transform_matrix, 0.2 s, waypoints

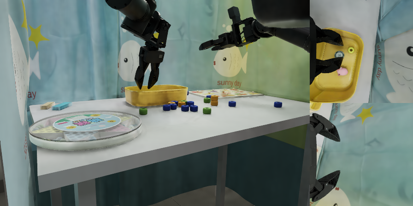R 591 -225 219, 94 15 -29, 16 -99 -1, 92. L 518 153 67, 35 4 -93, 6 -100 -2, 36. Camera -363 626 194, 84 -50 -19, -51 -86 0
right matrix: 0.291 0.159 0.943 0.591 0.042 -0.987 0.153 -0.225 0.956 -0.005 -0.294 0.219; gripper: 0.092
left matrix: 0.933 0.059 0.354 0.518 0.049 -0.998 0.037 0.153 0.355 -0.017 -0.935 0.067; gripper: 0.036

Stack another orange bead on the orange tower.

left matrix: 0.934 -0.108 0.340 0.495 -0.110 -0.994 -0.013 0.148 0.339 -0.025 -0.940 0.077; gripper: 0.037
